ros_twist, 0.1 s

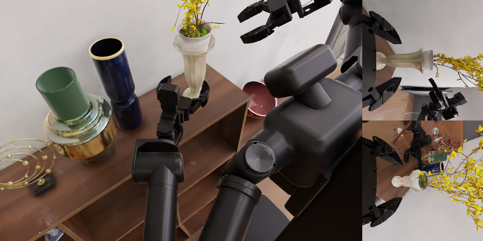R 327 -40 680, 55 65 -52, 77 -64 0, 105. L 348 141 574, 61 -79 0, -79 -61 0, 105. Camera -165 514 1142, 53 -34 -78, -60 -80 -5

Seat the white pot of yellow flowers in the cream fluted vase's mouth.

right_twist: {linear: {x: 0.000, y: 0.000, z: 0.000}, angular: {x: 0.00, y: 0.00, z: 0.00}}
right_gripper: {position: 0.105}
left_twist: {linear: {x: 0.000, y: 0.000, z: 0.000}, angular: {x: 0.00, y: 0.00, z: 0.00}}
left_gripper: {position: 0.105}
